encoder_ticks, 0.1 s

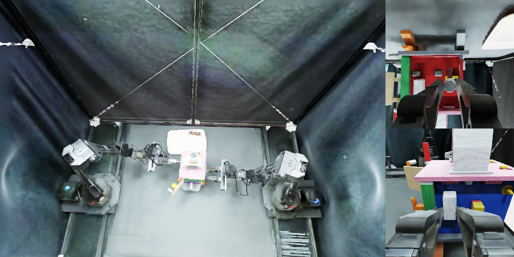R joints -24 15 62 -21 -69 5, 96 -67 105, 7 98 -17, 100 -7 0, 18. L joints 50 9 55 65 -57 -24, 166 114 95, -7 -94 -34, 100 -8 1, 14. Camera -212 12 1254, 44 -1 -90, 2 -100 2
1771,2218,2752,1806,1267,2105,18,2615,2151,2672,2787,1398,1778,14

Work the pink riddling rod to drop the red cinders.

1771,2218,2752,1806,1267,2105,0,2644,2135,2694,2808,1386,1781,0
